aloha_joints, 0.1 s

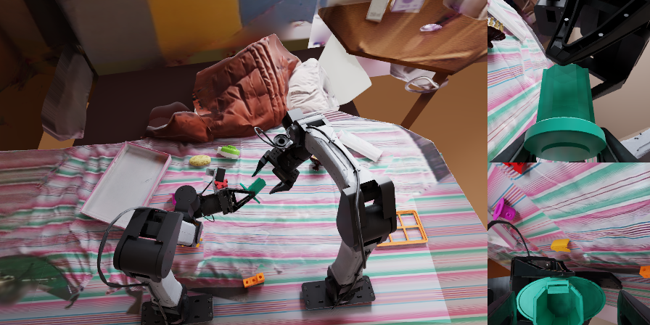R joints 12 103 88 -76 -41 50, 297 -53 179, -15 64 -75, -66 -63 -41, 68. L joints -16 99 22 78 64 -60, 269 -6 164, 17 -99 0, -50 -8 86, 42. Camera -95 31 943, 52 -4 -85, -11 -99 -2
[-0.287, 1.736, 0.392, 1.356, 1.119, -1.054, 0.43, 0.203, 1.791, 1.528, -1.324, -0.723, 0.874, 0.70]

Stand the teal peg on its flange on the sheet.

[-0.287, 1.736, 0.392, 1.356, 1.119, -1.054, 0.37, 0.219, 1.762, 1.500, -1.288, -0.725, 0.911, 0.70]
